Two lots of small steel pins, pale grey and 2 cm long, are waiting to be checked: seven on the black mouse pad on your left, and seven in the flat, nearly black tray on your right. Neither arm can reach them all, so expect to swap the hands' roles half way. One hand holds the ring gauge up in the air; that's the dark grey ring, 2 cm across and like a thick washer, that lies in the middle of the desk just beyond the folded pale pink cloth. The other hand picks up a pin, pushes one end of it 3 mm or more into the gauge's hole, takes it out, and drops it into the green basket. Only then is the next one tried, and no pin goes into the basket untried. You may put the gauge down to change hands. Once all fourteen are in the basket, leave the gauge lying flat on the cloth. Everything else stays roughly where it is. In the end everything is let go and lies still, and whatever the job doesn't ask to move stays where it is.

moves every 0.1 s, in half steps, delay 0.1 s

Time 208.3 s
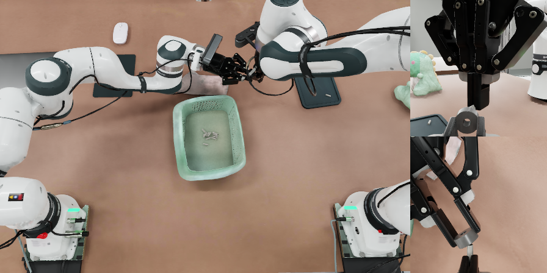C569 R548718386500600500581500558005e617596306 L544721390592500460460500408021e390680354

R474498522
R475498520
R475498520
R475498520 L502498496
R475498520 L502498496
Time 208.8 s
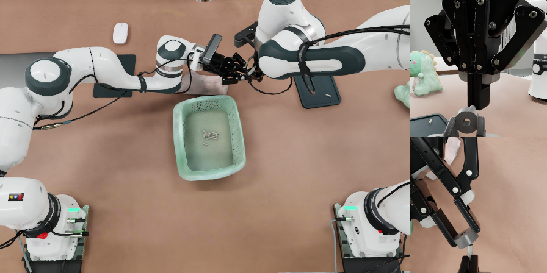C569 R547718386501600499581499558005e617596307 L544721391592500460460500408021e389680354

R475498520 L502498496
R477498518 L502498496
R479498516 L503498492
R479496514 L505498492
R481496513 L505498490
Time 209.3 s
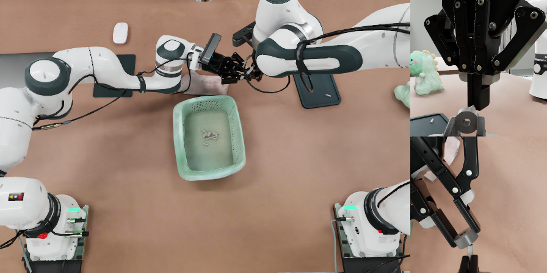C569 R547718387503600499581499559005e616597308 L543722391592500461461500408021e389680354

R496494506500498504495 L505496490
R512494499500496504495 L505496490
R530498494 L505496490
R547500486 L505496490
R553502486 L503498492
R557498484
R543492487 L494502504
R527488488 L491502509
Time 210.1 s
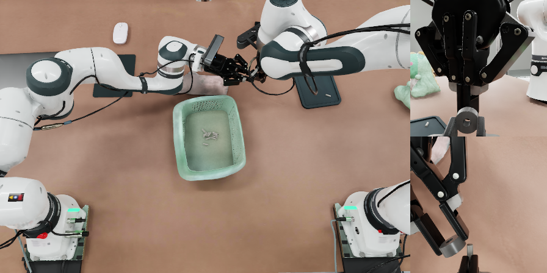C569 R551721386503600499581498559005e617597308 L545721389591500459459500409021e390680353

R510486493 L491502511
R498488498 L491502509
R488488501 L492502507
R480490505 L496502502
R475492510
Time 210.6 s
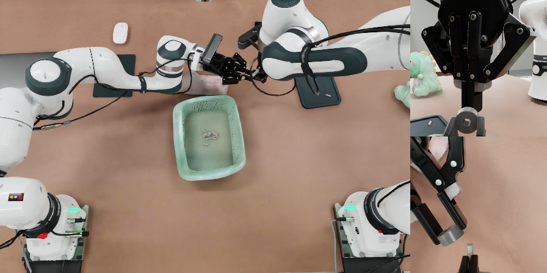C569 R551720386503600499580498560005e617596307 L544721391592500460460500408021e390680354

R471496514 L500502496
R469500514 L500502496
R469502516 L500502496
R475500516 L502502494
R479498514 L505498492
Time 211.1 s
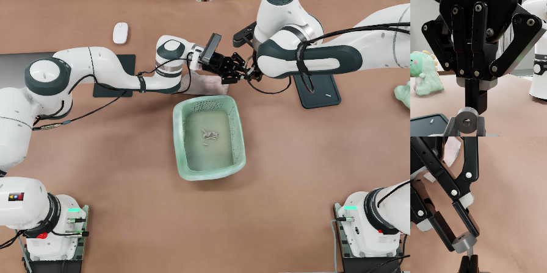C569 R547720387502600499580499560005e616597309 L543721392592500461461500408021e389680354

R485496513 L507496487
R489494513 L509496487
R489494513 L509494487
R489494513 L509494487
R489494513 L509496487
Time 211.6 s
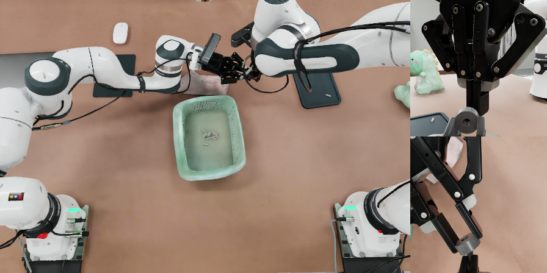C569 R546720388502600498580500560005e615598310 L543722392592500461461500408021e389680354

R489494513 L509496487
R489494513 L509496487
R489496513502488502495 L509494487
R487496511502476502495 L509496487
R485496515502456502495 L509496487
R481496519500440502495 L509496487
R482496521500434504495 L507494489
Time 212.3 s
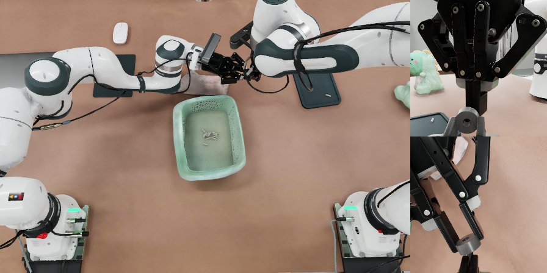C569 R546720388503600499573499569005e615598310 L543722392592500461461500408021e389680354

R482498523498432506495 L507496489
R482498521498442506495 L507496489
R483498519500452506495 L507496489
R487498517500470506495 L507496491
R487496515500482506495 L507494491
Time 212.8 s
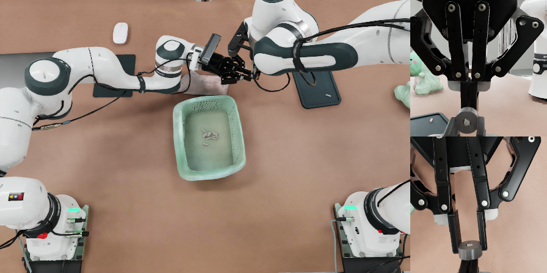C569 R546720390504600498545500589005e615599312 L543722391592500460460500408021e389680354

R487496513502490504495 L507494491
R487496513502492504495 L507494491
R487496513502494504495 L507494491
R487496513500494506495 L507494491
R487496513500494506495 L507494491
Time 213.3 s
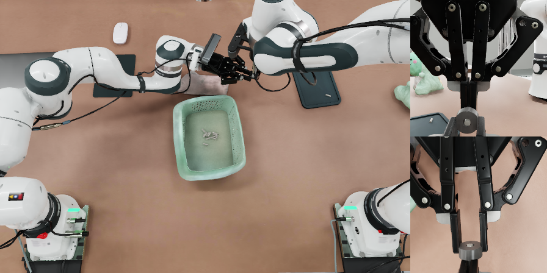C569 R546720390504600499541500591005e615599312 L543722391592500460460500408021e389680354

R487496513500494506495 L507494491
R500496506501492508495 L507494491
R512496497503490510495 L507494491
R518496495503492510495 L507494491
R523496492503494510495 L507494491
R531494488501496508495 L507494491
R539494485501496508495 L506494494
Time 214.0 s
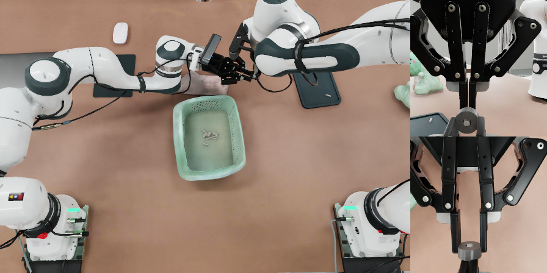C569 R546720390503600499539499592005e616599311 L543722391592500460460500408021e389680354

R547494484501498508495 L504494498
R553494484501498508495 L500494502
R563494481 L496496504
R573496479 L495496508
R577498462 L493498509
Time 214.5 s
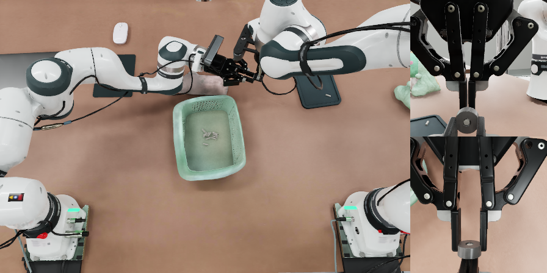C569 R549720388500600500538500593005e618597308 L545721389591500460460500409021e390680353

R580498446 L491500509
R528498424 L491502509
R473496404 L489506511
R417492388500502502495 L489508509
R385494380500506502495 L491508509
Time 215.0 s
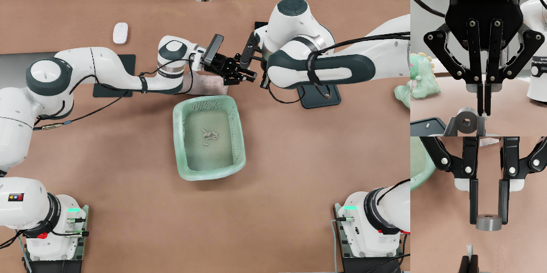C569 R551721380500600500537500593005e619594303 L545720389591499460460500409021e390680353

R375496379500508502495 L494508504
R373498389500508500495 L496508500
R372510403500508500495 L500506498
R371524411500508498495
R395570432498510498495
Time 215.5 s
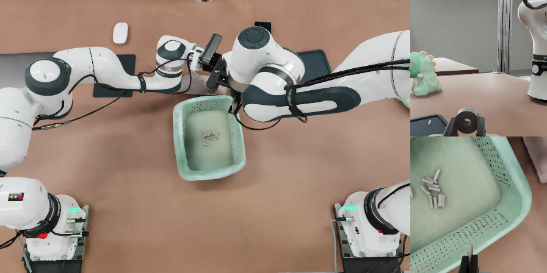C569 R524719356498600501541500591005e613595301 L543721390592500460460500408021e389680354

R416608448498510496495
R452628478498510496495
R480632498498508498495
R497604512498508498495
R505572516500506500495
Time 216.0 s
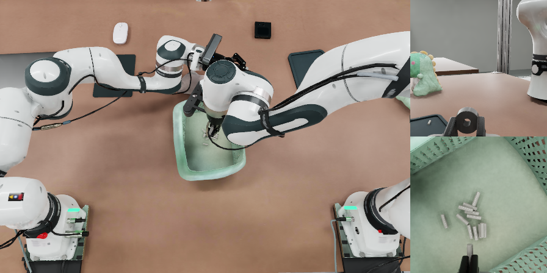C569 R510737346500600500546500589005e602603309 L543721390592500460460500408021e389680354

R507522516502504500519
R507484512504502500519
R511438509504500500519
R515404507504500498508
R557376512502498496500
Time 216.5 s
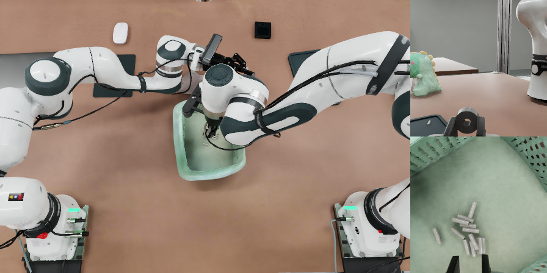C569 R508741348499600499548501588024e600606312 L544721390591500460460500409021e389680354

R598358517500496496500
R653394529498492498500
R697438537498492498500
R728484539500490496500
R735510535500490498500
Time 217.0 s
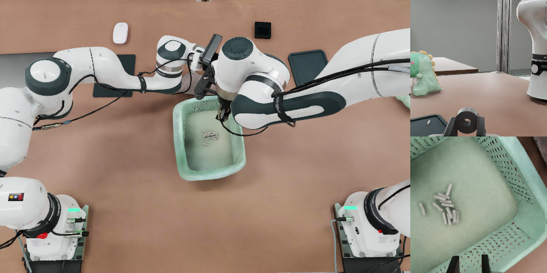C569 R522723355500600500546500589024e611597303 L544721390591500460460500409021e389680354

R727520535500490500500
R721518534500490502500
R717514536500490502500
R713510534502488502500
R711508534502488502500
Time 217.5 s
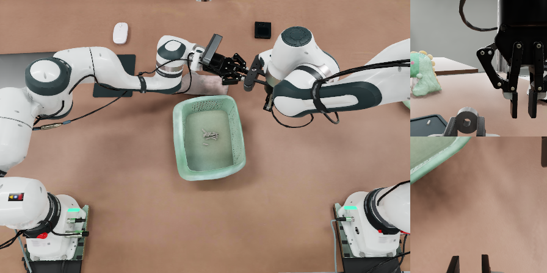C569 R560728366501600499539500592024e622591295 L544721390591500460460500409021e389680354

R709508532502488504500
R707510531502488504500
R703510531502490504500
R701514531500490504500
R697514531500490504500
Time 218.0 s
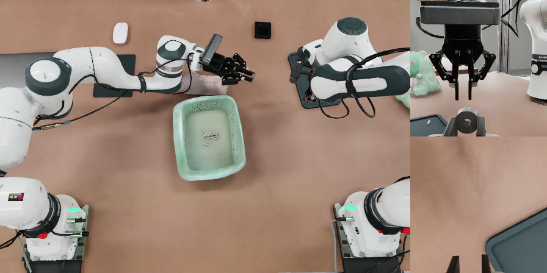C569 R596731377502600499532500595024e629590293 L544721390591500460460500409021e389680354

R681536537502490504500
R666560542502490504500
R611592536500490502500
R565614531498490502500
R526608524496490500500
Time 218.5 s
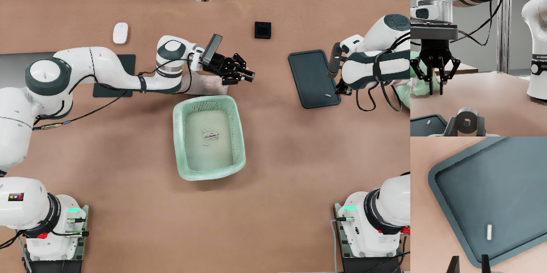C569 R626738386500600501528499596024e634591300 L544721390591500460460500409021e389680354

R510594521498490500500
R509566513498492500500
R513544507
R516524501
R518514497
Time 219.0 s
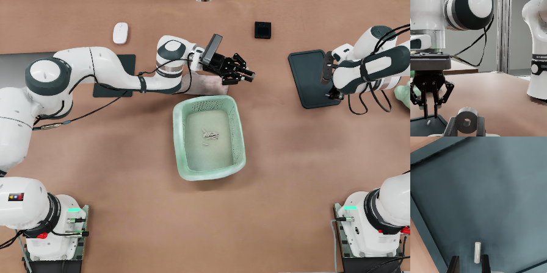C569 R626753389499600499526501597024e634598316 L544721390591500460460500409021e389680354

R518512495
R518512493
R519514493
R519516493
R519512493
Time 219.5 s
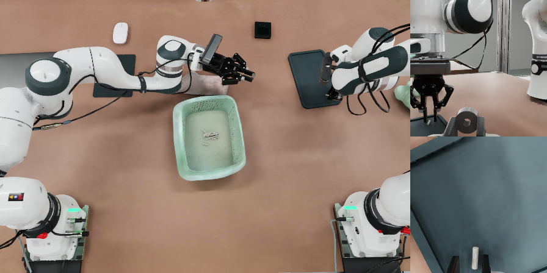C569 R625755390499600499525501597024e634599318 L544721390591500460460500409021e389680354

R519508493
R519504493
R519504493
R519504493
R518504493
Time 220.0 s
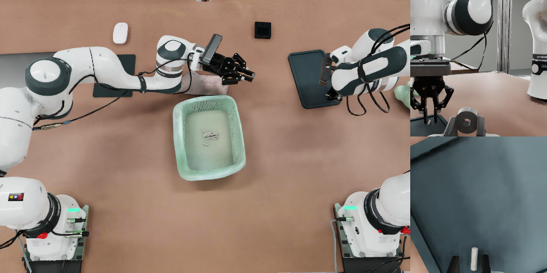C569 R626756390499600500525501597024e634600319 L544721390592500460460500408021e389680354

R511504491
R507504489
R503504490
R503504490
R503496490
R503488490
R503488490500500500477
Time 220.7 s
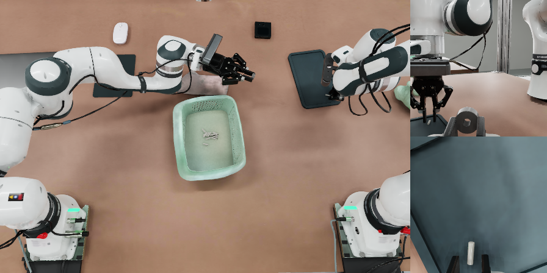C569 R627756390500600500523500597024e635600319 L544721390592500460460500408021e389680354

R503488488500500500476
R503488488500500500477
R503488486498500500494
R503478486
R503466488
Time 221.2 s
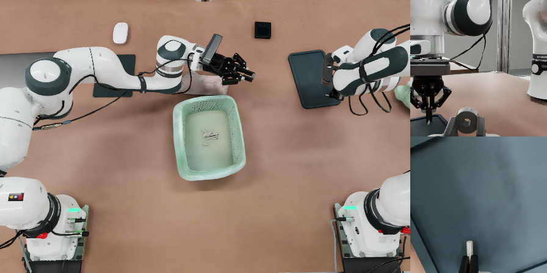C569 R628756391500600501523500597004e635599318 L544721390592500460460500408021e389680354

R497434486498508500500
R491402489498514500496
R457370485500524500496
R420348480500534500496
R370360472500544500496
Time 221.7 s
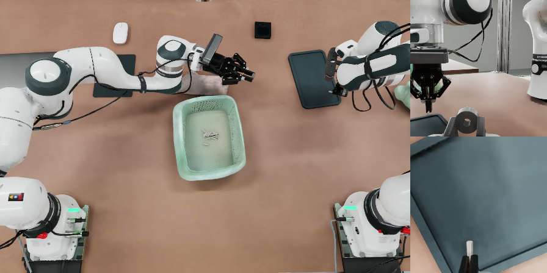C569 R627747391501600500528500596005e634596312 L544721390592500460460500408021e389680354

R331382465500550500495
R311410462500554502495
R307428462498556502495
R309438468498556502495
R312438474496556502495
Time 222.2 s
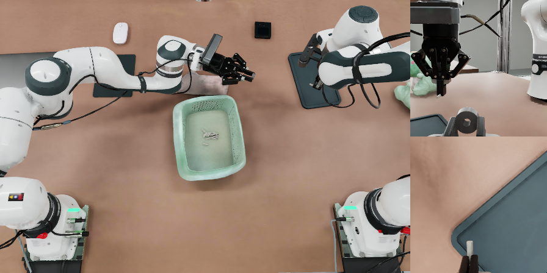C569 R598729385502600501554498584005e629591297 L544721390592500460460500408021e389680354

R310436480496552502495
R308438484496548502495
R320454501496540502495
R331470517494534502495
R366488530494522500495
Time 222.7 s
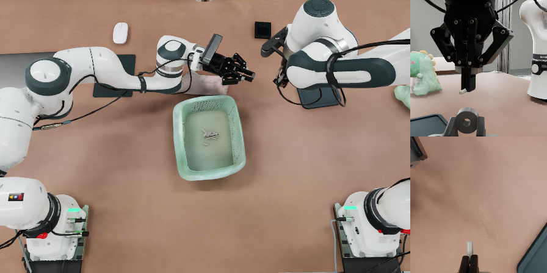C569 R566719381502600502576497565005e624591297 L544721390592500460460500408021e389680354

R392500536494514500495
R420506532494508500495
R438504525494506498495
R447498516496506498495
R451492510496506498495
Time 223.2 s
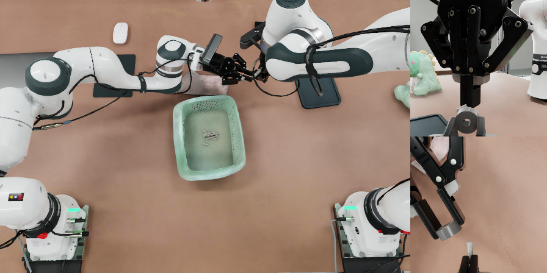C569 R552719387501600501579499561005e619596307 L544721390592500460460500408021e389680354

R452490508
R456488505
R462490503
R462490501
R464490499 L502500496
